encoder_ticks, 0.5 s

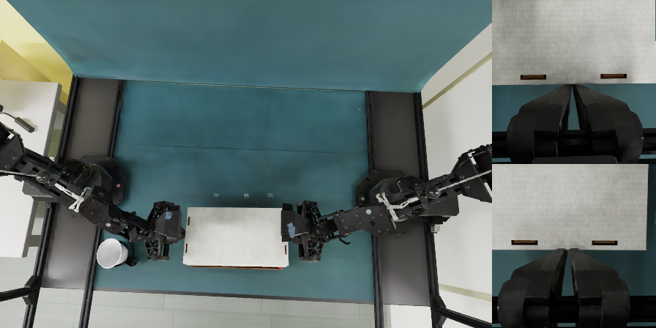R joints 23 -14 44 -4 32 26, -122 -150 114, -13 45 -89, 99 3 -13, 0. L joints -31 -13 50 34 24 -63, -135 156 98, -8 -58 -81, -99 -3 12, 0. Camera -151 -23 1026, 24 1 -97, 5 -100 0
2307,1894,2543,2000,2418,2339,0,1693,1896,2618,2432,2316,1333,0

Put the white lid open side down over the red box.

2341,1899,2570,1912,2341,2439,0,1695,1910,2565,2365,2355,1392,0
